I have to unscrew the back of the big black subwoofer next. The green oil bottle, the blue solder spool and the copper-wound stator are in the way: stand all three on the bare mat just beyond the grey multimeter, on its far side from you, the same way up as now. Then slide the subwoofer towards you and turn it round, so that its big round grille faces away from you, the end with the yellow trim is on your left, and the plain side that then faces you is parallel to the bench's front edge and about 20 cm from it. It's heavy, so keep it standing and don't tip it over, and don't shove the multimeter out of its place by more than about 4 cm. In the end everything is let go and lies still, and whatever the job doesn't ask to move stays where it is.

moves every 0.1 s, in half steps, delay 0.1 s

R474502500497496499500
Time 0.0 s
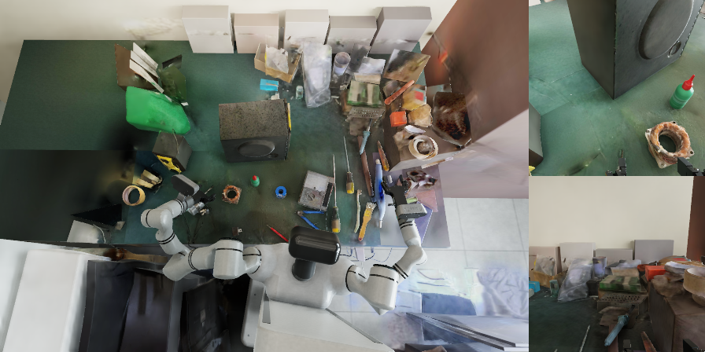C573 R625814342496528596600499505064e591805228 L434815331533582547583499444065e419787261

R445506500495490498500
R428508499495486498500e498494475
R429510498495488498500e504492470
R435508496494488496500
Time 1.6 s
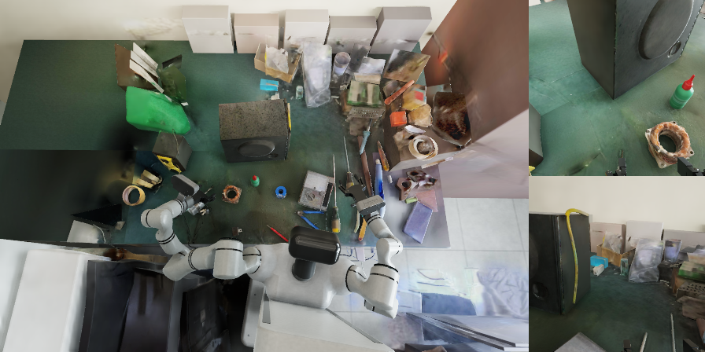C573 R578818342471542586594496534064e593803223 L434815331533582547583499444065e419787261

R454502500498490495500
R452502501498490496500
R437506501494488496500
R422506501495486498500e513504534
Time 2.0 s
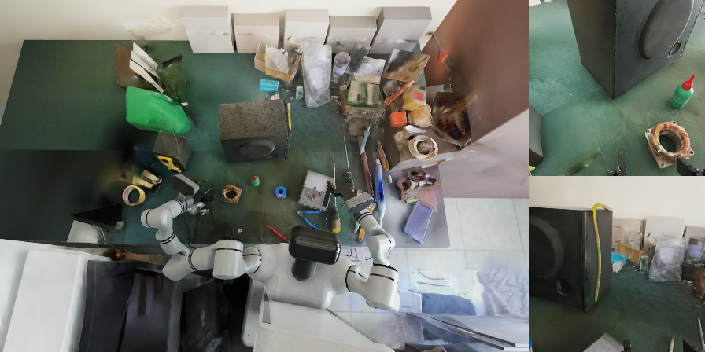C573 R566819342465545582591495541064e595804226 L434815331533582547583499444065e419787261

R448500501497490497500e529496522
R454504500498490495500
R440506502496488495500
R422506501495486498500e503504547
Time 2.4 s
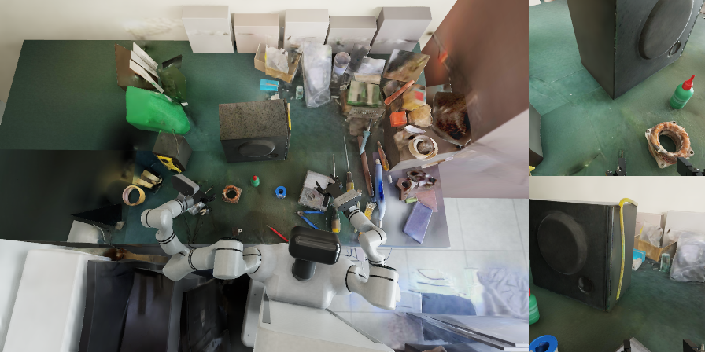C573 R554820342460548578587495548064e597804232 L434815331533582547583499444065e419787261

R448502501497490497500e521498537
R452504501498490495500
R439508501496488495500
R421504500495486498500e498500560
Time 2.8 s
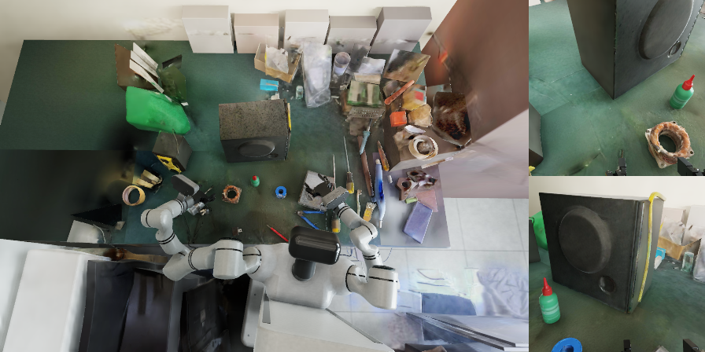C573 R542821342455552573583495555064e597805240 L434815331533582547583499444065e419787261

R446502502497490497500e517492549
R451504502498488495500
R442508502496488495500
R423504499495486498500
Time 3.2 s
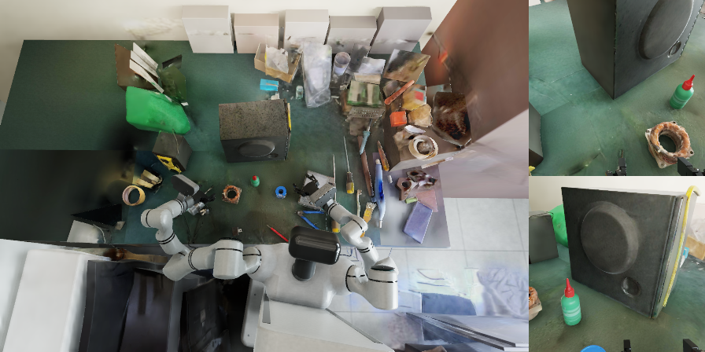C573 R530823342450555567579496561064e597804250 L434815331533582547583499444065e419787261

R445502500497490497500e506486554
R445502498497490497500e511480561
R441506504498486495500
R426506500496486495500
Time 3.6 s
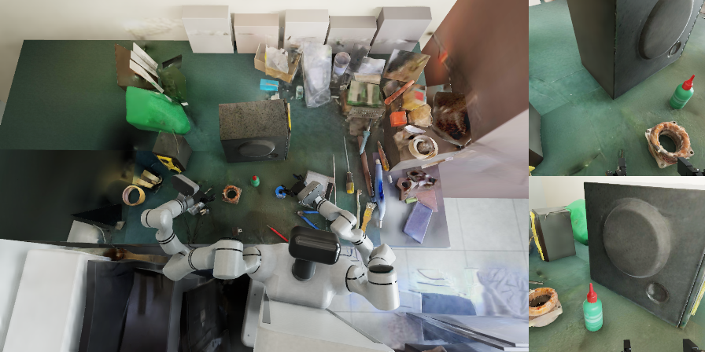C573 R517824342446558561574497567064e595802261 L434815331533582547583499444065e419787261

R445502498495490498500
R445500500496490500500e496474556
R446504502497490497500e501468561
R447502499500488496500
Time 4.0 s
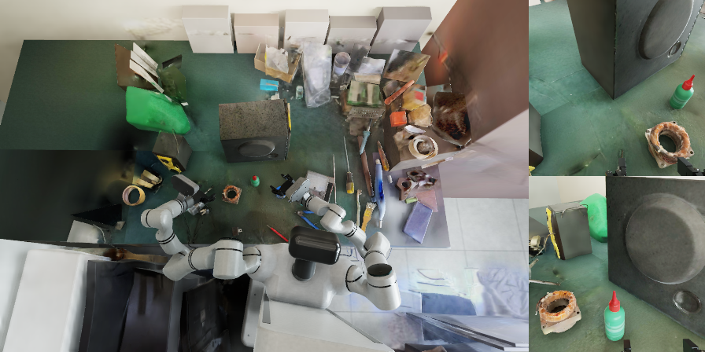C573 R505825342443561555569500572064e591799270 L434815331533582547583499444065e419787261

R456502500497490497500
R464502498497492499500e497474538
R471500499497494499500e506470539
R478502501
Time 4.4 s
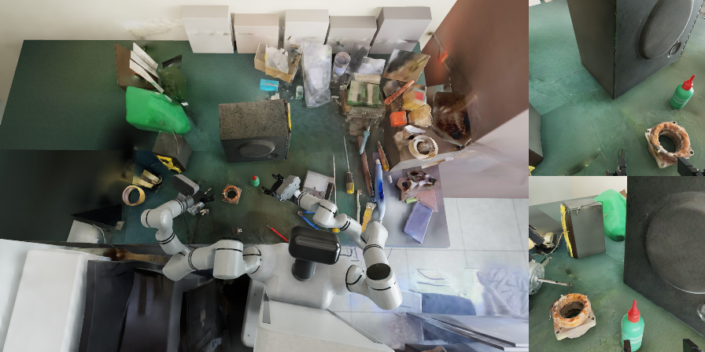C573 R497825342441563550564500576064e589795278 L434815331533582547583499444065e419787261

R481500502
R482500499500496500500e506474528
R485500500e513466536
R489500505501496497500
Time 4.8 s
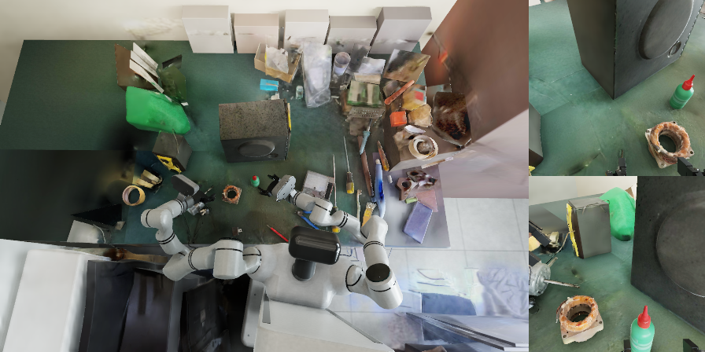C573 R493826342440563548563501578064e588791283 L434815331533582547583499444065e419787261

R488502503
R489500500
R493498499e505480517
Re509482516
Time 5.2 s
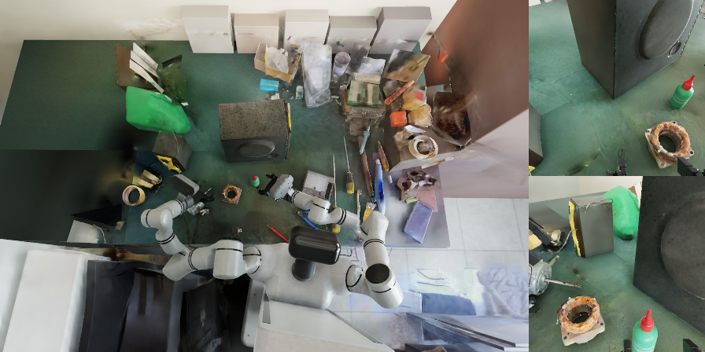C573 R491826342439564547562501579064e589788286 L434815331533582547583499444065e419787261

R503500503
hold
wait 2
R492520506
R483540512
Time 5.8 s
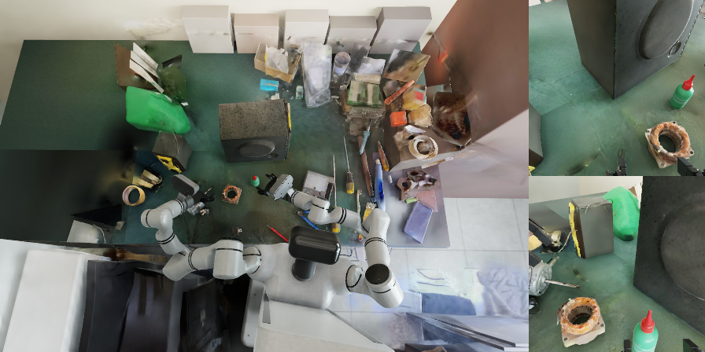C573 R491826342439564548562500579064e589786288 L434815331533582547583499444065e419787261

R478546514e484496507
R473540514e481488513
R474532520
R473530518
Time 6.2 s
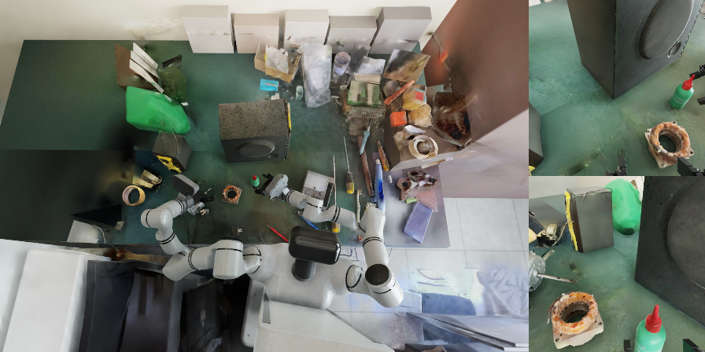C573 R487835346440564547562500578064e586785289 L434815331533582547583499444065e419787261

R470528516
R469528514e470482517
R481516506e485482515
R493500503
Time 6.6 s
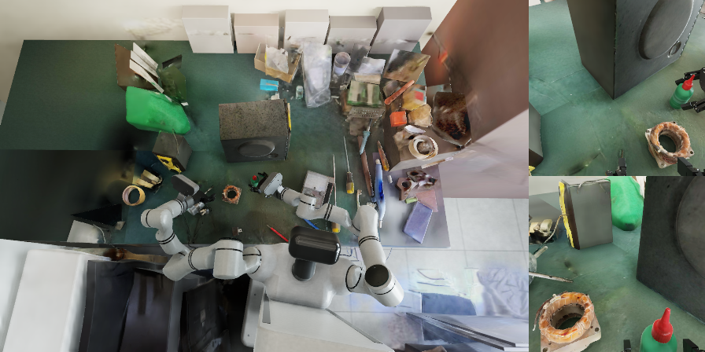C573 R482841349440564547562500578064e581784290 L434815331533582547583499444065e419787261

R501498502500498500463
R501500502500498500463
R501500502500500500473
R500500500500500500492
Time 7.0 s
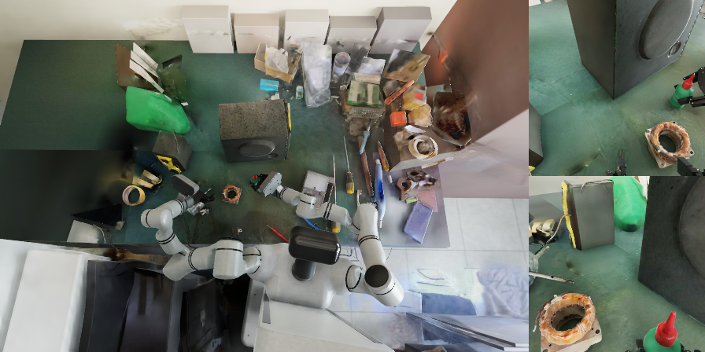C573 R481841349439564547561500579035e581783291 L434815331533582547583499444065e419787261

R500500500500500500493
R500500500500500500493
R500482500
R500464500
R499444503
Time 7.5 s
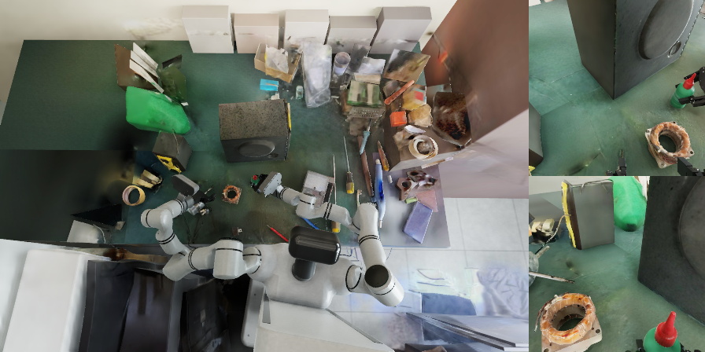C573 R481839349439564547561500579035e581782292 L434815331533582547583499444065e419787261

R501440502
R499444503e508458527
R501454502e505458526
R502472504
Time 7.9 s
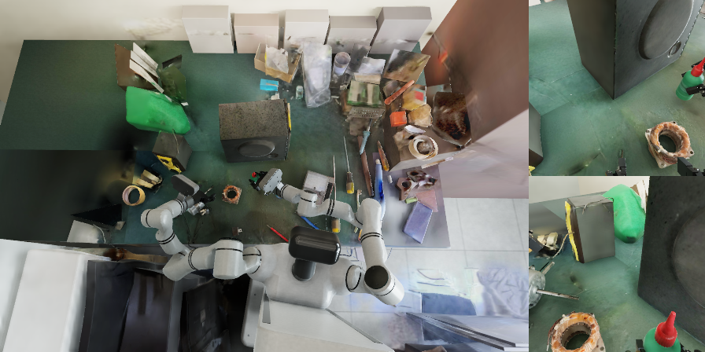C573 R481828349439564547561501579035e582777296 L434815331533582547583499444065e419787261

R501490502
hold
hold
R523498507500506500490
R548500514500512500490
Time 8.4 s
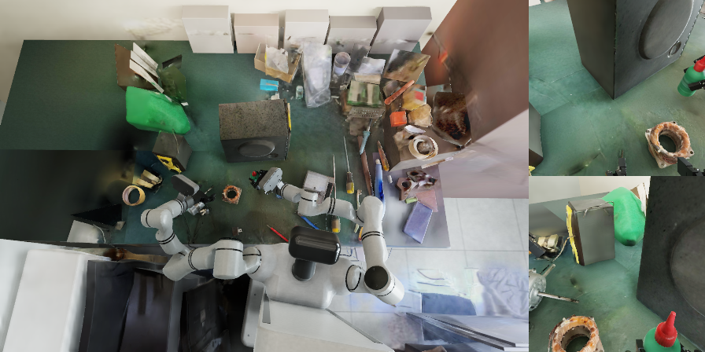C573 R482826349439564547562500579035e583774297 L434815331533582547583499444065e419787261

R569502522500514500490
R573504522500514500490
R576504523499514498490
R574504524499514498490
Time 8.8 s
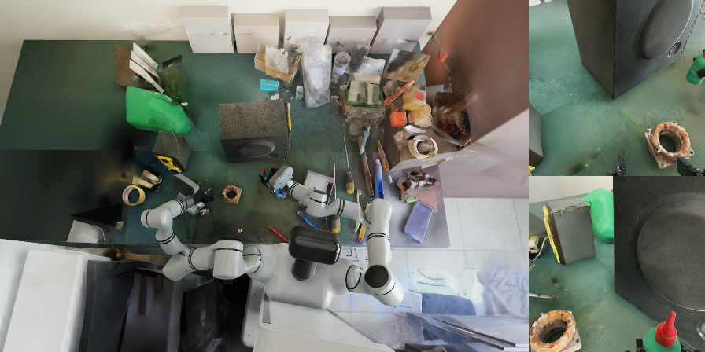C573 R494826353444564552568500573035e591776295 L434815331533582547583499444065e419787261

R573502527500516500490
R574502529502516499490
R547502518502510499490
R546500521500512500490
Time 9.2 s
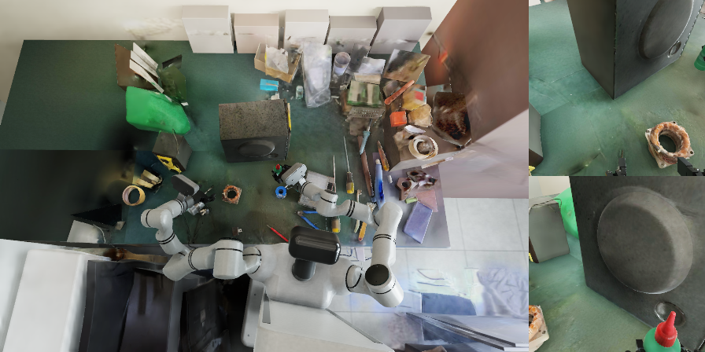C573 R508827357450565558575500566035e599776292 L434815331533582547583499444065e419787261

R555498526501514502490
R573502536500518500490
R545502524500510500490
R543500527500512500490e510510487
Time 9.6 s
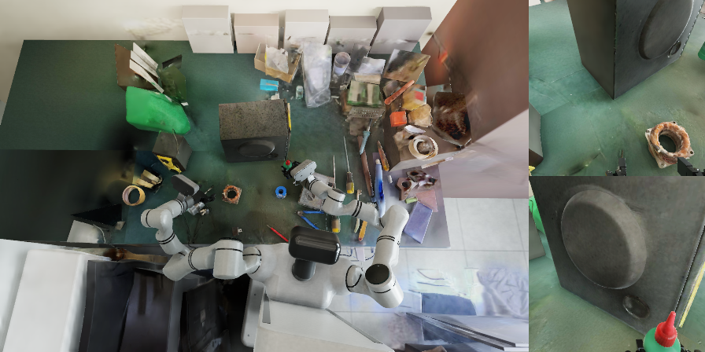C573 R518827362455565562581500559035e603777290 L434815331533582547583499444065e419787261

R550500535501516502490e509514485
R564506542500520500490
R539504524500512500490
R538500531500512500490
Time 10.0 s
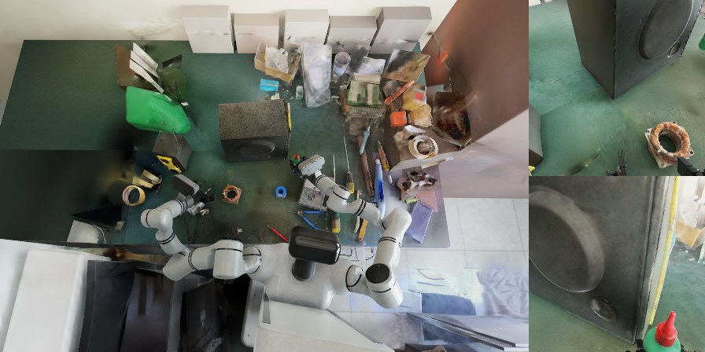C573 R528828368462564566587500550035e605778288 L434815331533582547583499444065e419787261

R545500543500516500490
R555500555502520499490
R530498533503510501490
R526498534501510502490
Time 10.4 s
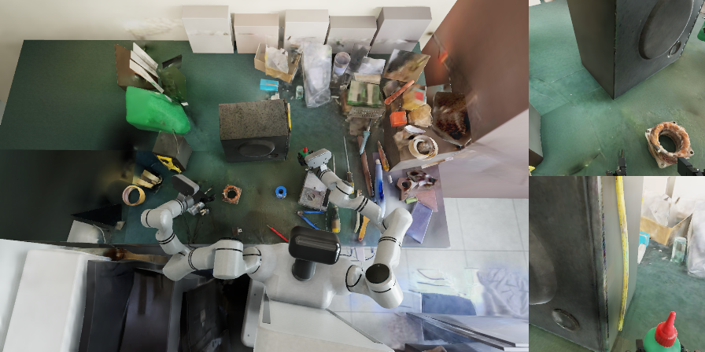C573 R537828376469564570592500540035e605777288 L434815331533582547583499444065e419787261

R539500549500514500490
R549500557500516500490
R523498533501508502490e488504503
R523508532501508502490e483510501
